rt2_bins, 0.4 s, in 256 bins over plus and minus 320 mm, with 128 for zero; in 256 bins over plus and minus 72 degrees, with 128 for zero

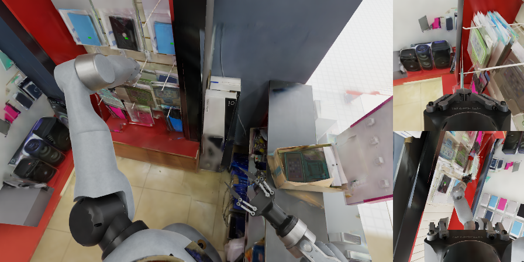R 308 58 280, 9 100 -3, -95 8 -29, 60. L 324 877 49, -21 66 -72, 93 35 6, 2. Camera 96 19 858, 38 34 -86, 67 -74 0

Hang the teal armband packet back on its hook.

0 128 128 128 128 128 128 105 128 129 128 129 128 128 255
